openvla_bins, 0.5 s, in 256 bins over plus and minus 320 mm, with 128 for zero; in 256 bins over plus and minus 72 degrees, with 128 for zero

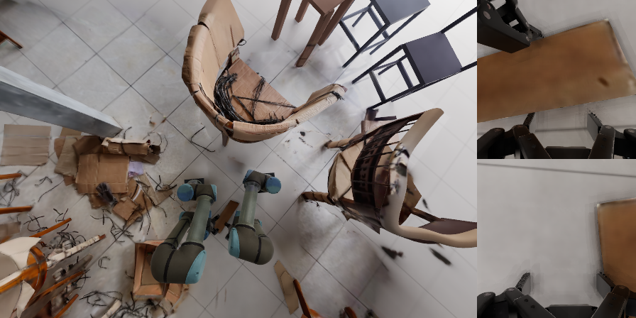R -71 643 1261, -17 32 93, -82 -57 5, 87. L -219 550 1239, 10 8 99, -75 66 2, 70. Camera 1323, 4 -9 -99

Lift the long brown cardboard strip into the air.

128 128 128 128 128 128 255 132 132 127 127 154 104 203
